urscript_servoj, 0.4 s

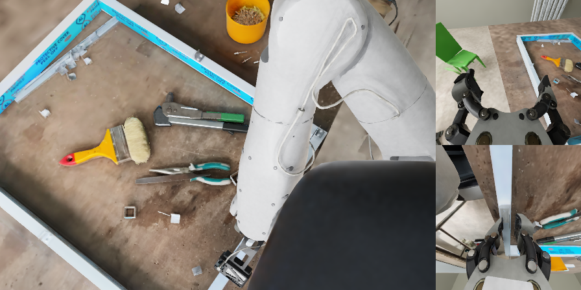R joints -137 83 128 -135 23 18 32, 190 -99 72, 0 0 -100, 99 -12 0, 23. L joints 84 -85 -122 -126 51 -32 -62, 457 338 259, 92 -27 -27, -27 -96 4, 121. Camera 211 25 945, 15 -28 -95, -88 -48 0
servoj([-2.3825, 1.4412, 2.2300, -2.3645, 0.3983, 0.3115, 0.5656]) # right
rq_move(205) # right
servoj([1.4632, -1.4905, -2.1331, -2.2007, 0.8816, -0.5637, -1.0838]) # left
rq_move(0) # left

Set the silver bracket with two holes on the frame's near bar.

servoj([-2.2169, 1.3456, 2.2999, -2.3956, 0.4620, 0.1902, 0.6780]) # right
rq_move(115) # right
